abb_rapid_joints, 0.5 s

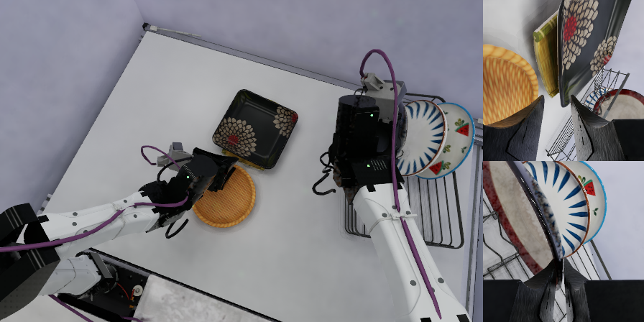R joints 24 113 95 -22 57 -5, 493 -240 215, 72 -59 -35, -31 -73 61, 6. L joints -33 93 40 13 -20 -104, 371 104 71, 79 -10 -61, 60 -10 79, 30. Camera 155 -5 774, 31 11 -94, 33 -94 0
T_ROB_R: MoveAbsJ [24.3,112.9,94.7,-22.4,56.6,-4.9], vmax, fine, tool0;
T_ROB_R: g_MoveTo 6.1;
T_ROB_L: MoveAbsJ [-32.8,92.6,39.8,12.8,-19.6,-103.9], vmax, fine, tool0;
T_ROB_L: g_MoveTo 29.8;

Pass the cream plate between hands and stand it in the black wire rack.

T_ROB_R: MoveAbsJ [24.0,115.0,89.8,-18.1,53.4,0.1], vmax, fine, tool0;
T_ROB_R: g_MoveTo 0.0;
T_ROB_L: g_MoveTo 29.9;
